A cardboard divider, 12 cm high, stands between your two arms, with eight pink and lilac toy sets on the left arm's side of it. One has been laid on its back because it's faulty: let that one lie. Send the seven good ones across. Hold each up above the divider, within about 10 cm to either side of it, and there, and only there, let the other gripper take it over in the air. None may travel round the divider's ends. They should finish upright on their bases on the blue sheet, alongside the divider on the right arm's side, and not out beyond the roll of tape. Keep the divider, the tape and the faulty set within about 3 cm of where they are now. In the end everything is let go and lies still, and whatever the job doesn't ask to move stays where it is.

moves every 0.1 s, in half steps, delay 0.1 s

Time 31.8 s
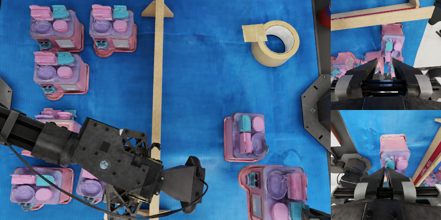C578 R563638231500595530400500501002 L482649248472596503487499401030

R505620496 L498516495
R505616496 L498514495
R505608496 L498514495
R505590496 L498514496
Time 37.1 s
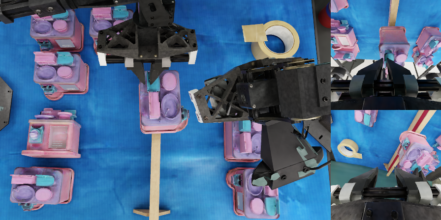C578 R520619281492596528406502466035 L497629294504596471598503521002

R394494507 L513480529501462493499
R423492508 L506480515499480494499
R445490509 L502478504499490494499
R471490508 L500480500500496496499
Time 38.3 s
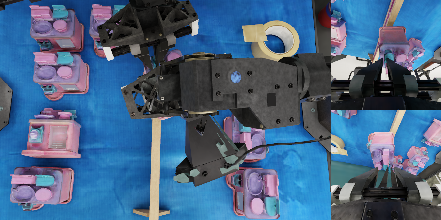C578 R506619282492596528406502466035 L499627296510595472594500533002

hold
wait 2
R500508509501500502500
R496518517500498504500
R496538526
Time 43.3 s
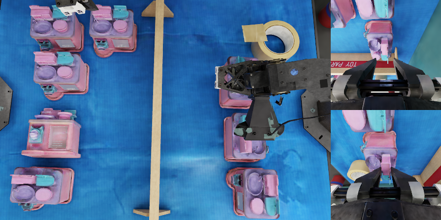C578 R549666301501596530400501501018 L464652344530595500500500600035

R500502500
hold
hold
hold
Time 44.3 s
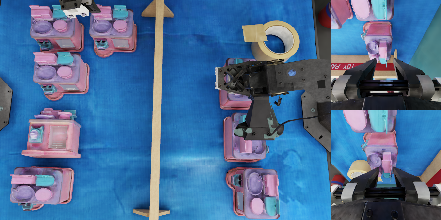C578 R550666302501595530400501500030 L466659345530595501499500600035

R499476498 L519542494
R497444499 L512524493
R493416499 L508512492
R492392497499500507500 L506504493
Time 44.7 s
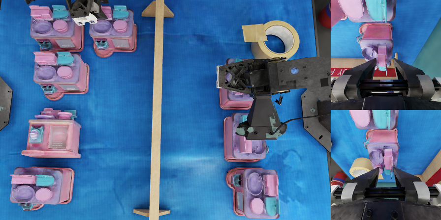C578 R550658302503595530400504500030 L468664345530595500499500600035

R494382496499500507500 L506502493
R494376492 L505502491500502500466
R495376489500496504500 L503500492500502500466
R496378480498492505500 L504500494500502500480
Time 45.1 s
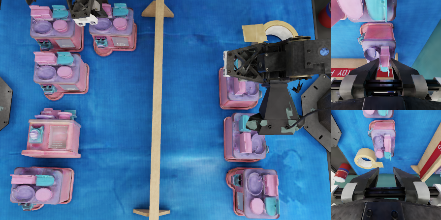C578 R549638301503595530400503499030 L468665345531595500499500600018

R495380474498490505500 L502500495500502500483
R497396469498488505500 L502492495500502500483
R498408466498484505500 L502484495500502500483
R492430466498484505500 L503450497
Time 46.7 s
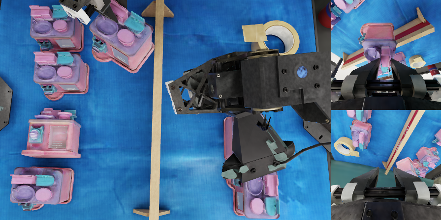C578 R517618283493596529406503467030 L487629314520596479570501571018

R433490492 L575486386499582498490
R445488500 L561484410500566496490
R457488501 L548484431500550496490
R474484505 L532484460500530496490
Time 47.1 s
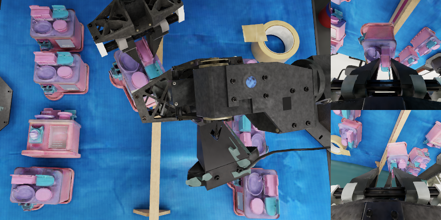C578 R508619281492596528406503466030 L497630297510596472592502538018

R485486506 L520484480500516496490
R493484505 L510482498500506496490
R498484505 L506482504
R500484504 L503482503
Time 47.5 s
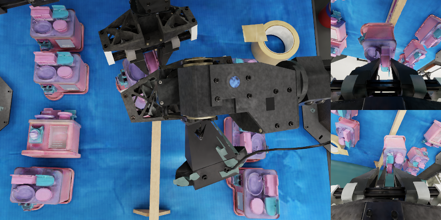C578 R506619281493596528406503466030 L498630296508596472594502534018

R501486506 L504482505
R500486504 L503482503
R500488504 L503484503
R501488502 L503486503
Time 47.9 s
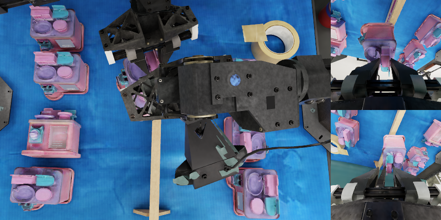C578 R506618282492596528406502466030 L499629296509595472594501533018

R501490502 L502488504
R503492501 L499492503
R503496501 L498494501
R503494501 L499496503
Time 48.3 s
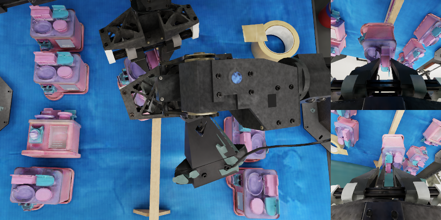C578 R506617282491596528406501466030 L499628296509595472594501533018

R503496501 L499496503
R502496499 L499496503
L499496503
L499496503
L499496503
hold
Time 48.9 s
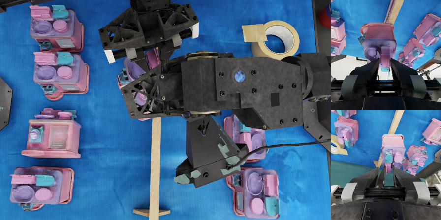C578 R506617282491596528406501466030 L499628296510595472594500533018

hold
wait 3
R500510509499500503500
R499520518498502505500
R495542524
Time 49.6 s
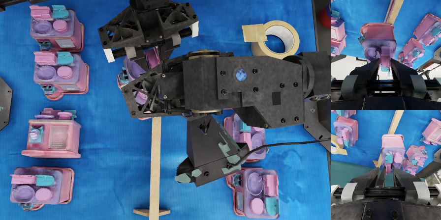C578 R506618283489595528406499466030 L499628296510595472594500533018

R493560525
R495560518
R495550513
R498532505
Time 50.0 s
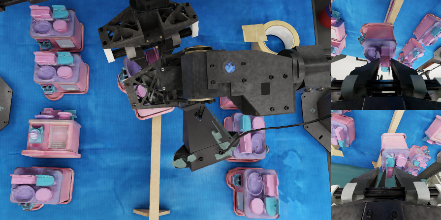C578 R505627287488595528406498466030 L499628296510595472594500533018

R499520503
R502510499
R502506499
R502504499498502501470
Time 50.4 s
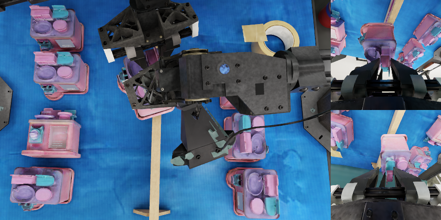C578 R505628288488595527406498466023 L499628296510595472594500533018

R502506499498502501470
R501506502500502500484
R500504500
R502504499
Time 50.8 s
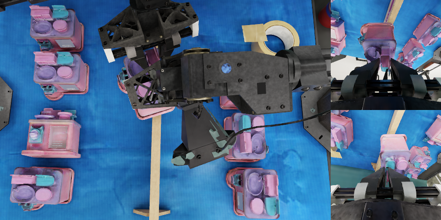C578 R505628287488595527406497466002 L499628296510595472594500534018

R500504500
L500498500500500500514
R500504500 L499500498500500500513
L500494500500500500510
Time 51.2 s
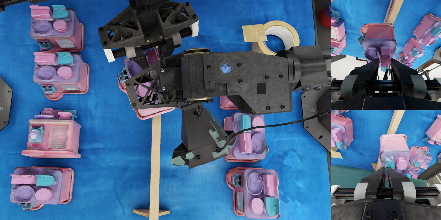C578 R505629288488596527406498466002 L499627296510595472594500533029

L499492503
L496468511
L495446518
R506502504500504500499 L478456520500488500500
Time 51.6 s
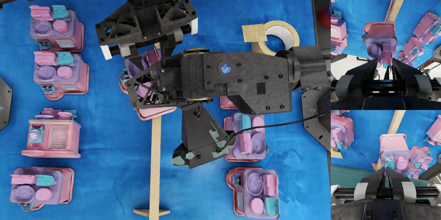C578 R505629288489596527406498467002 L497621297511595472594499533029

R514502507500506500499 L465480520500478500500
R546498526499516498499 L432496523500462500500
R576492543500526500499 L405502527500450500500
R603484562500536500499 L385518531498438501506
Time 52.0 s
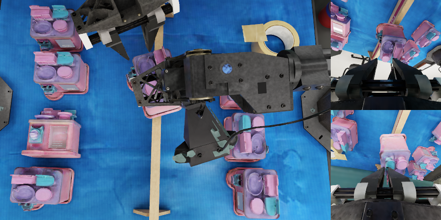C578 R514630292494596528402501478002 L484618301518595475584499555031

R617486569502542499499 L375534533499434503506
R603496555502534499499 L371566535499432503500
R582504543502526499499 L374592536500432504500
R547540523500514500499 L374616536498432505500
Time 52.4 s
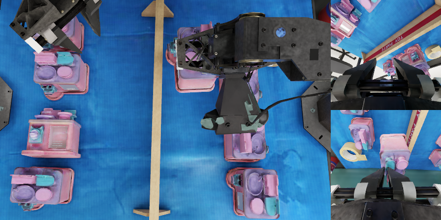C578 R530630301501595530400502498002 L464625306527595483558498581035

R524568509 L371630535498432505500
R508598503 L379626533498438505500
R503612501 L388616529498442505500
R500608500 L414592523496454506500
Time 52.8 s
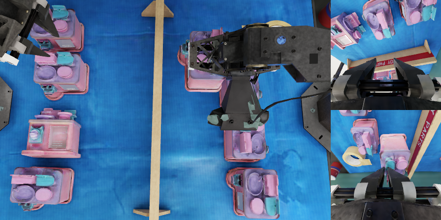C578 R533645302501596529400500500002 L442643311532594495522497597035

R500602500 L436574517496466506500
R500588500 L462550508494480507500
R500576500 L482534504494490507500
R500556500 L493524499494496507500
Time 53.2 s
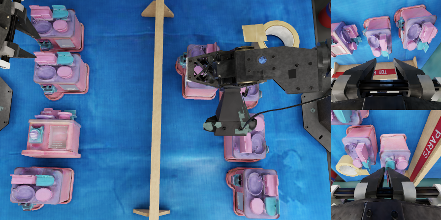C578 R533659302500596529400500500002 L434650314533594500508497600035

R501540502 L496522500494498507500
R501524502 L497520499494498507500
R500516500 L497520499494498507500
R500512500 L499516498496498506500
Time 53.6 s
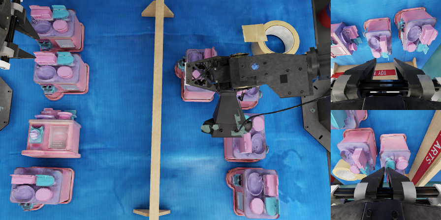C578 R533663302500596529400500500002 L434651314532595499507499600035

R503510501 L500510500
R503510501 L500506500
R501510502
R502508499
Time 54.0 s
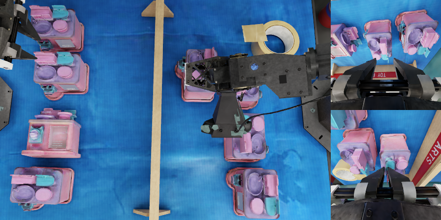C578 R533664302500596529400500500002 L434652314531595499506499600035

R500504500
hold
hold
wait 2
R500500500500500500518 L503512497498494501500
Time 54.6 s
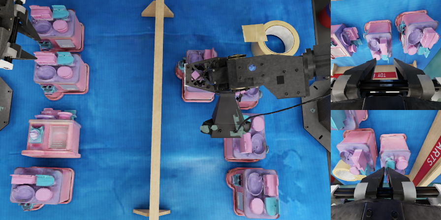C578 R533664302501596529400501500002 L434652314531595499506499600035

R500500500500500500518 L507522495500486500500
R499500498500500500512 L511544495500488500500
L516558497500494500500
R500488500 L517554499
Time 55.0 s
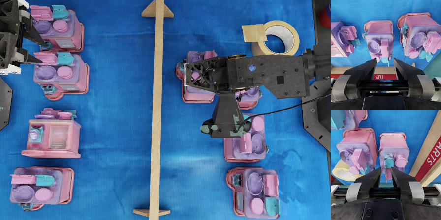C578 R533664303501596530400501500018 L436660313530595501499500600035

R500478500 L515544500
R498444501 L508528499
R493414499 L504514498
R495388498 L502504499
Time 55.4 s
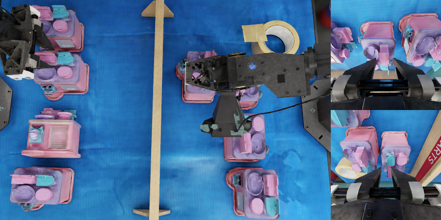C578 R534656303503595530400503501018 L437665313530595501499500600035

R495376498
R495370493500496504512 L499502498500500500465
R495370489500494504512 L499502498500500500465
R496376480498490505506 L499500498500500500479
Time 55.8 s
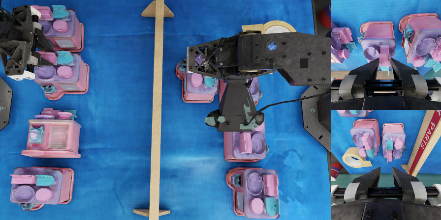C578 R533637303504595530400504500029 L438665313530595501499500600018

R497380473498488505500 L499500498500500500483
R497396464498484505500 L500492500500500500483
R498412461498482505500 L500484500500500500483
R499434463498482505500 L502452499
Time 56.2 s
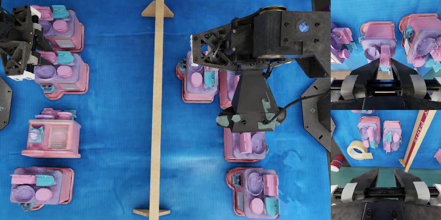C578 R532623299502595530400504494030 L437665313529596500499500600018

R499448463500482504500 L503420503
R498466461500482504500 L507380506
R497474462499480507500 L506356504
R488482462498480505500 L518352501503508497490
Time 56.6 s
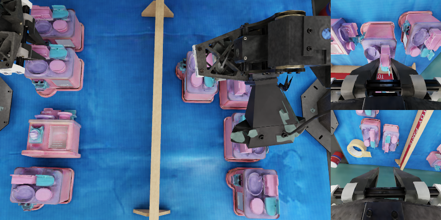C578 R532619293499595530401504485030 L437649312529596500499501600018

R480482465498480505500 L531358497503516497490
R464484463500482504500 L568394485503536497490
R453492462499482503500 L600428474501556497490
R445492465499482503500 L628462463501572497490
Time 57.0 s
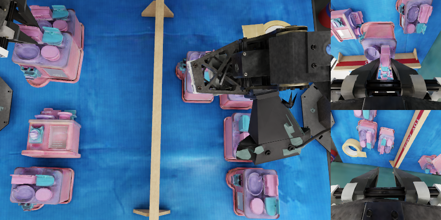C578 R526618287495596529403502475030 L449630309528596493524500597018

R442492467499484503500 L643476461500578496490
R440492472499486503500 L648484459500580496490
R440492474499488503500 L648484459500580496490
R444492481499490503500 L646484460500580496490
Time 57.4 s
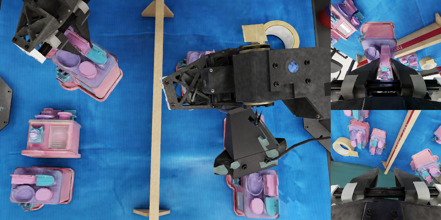C578 R517618284493596529405502470030 L472630304521596481564501577018

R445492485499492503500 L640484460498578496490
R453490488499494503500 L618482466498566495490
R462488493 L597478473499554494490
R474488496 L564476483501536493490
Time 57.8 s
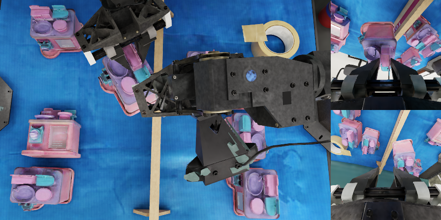C578 R508619282493596528406502467030 L495631297510596472591503541018

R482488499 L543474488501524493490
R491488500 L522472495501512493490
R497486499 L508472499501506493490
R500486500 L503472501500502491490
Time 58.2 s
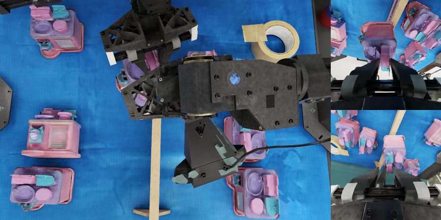C578 R506619282492596528406502467030 L499631296507596471594503534018

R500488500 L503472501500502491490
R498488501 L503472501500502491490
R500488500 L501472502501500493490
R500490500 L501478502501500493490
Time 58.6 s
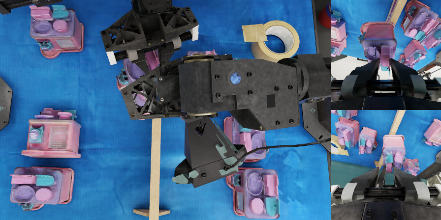C578 R506618282492596528406502467030 L499630296508595471594502534018

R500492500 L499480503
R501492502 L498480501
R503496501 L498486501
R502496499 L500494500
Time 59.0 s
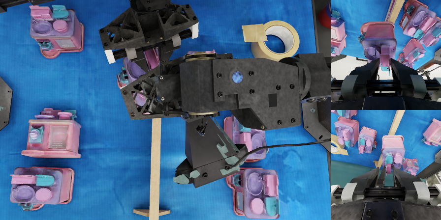C578 R506618282491596528406502466030 L499628296510595471594500533018

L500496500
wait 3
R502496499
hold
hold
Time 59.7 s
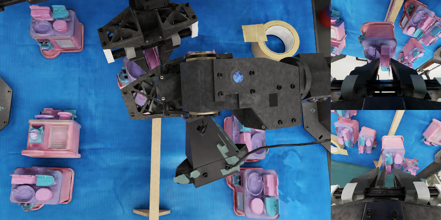C578 R506617282491596528406501466030 L499628296510595472594500534018

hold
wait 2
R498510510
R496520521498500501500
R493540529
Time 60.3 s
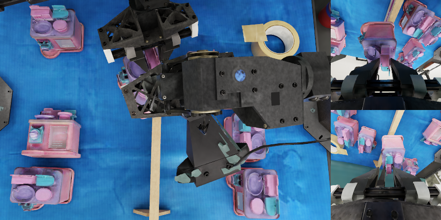C578 R506618283490596528406500466030 L499628296510595472594500534018

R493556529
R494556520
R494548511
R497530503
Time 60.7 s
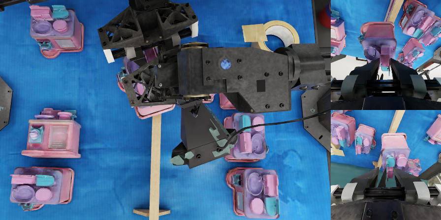C578 R505627288490596528406500466030 L499628296510595472594500534018

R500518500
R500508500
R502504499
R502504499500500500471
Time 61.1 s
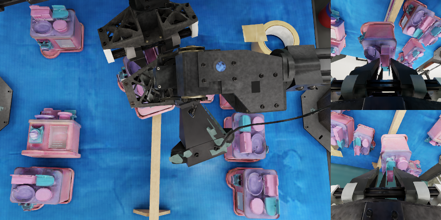C578 R505628288490596527406500465030 L499628296510595472594500534018

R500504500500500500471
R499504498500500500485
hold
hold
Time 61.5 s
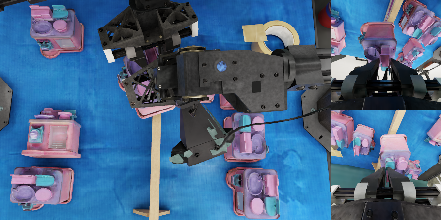C578 R505629288489596527406500465002 L499628296511595472594499534019

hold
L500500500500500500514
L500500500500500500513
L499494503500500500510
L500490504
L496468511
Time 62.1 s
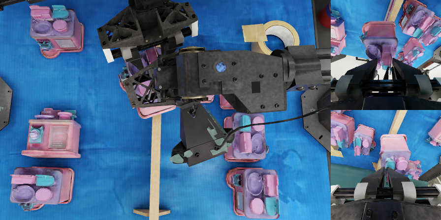C578 R505629288490596528406500466002 L499627296511595471594499533030

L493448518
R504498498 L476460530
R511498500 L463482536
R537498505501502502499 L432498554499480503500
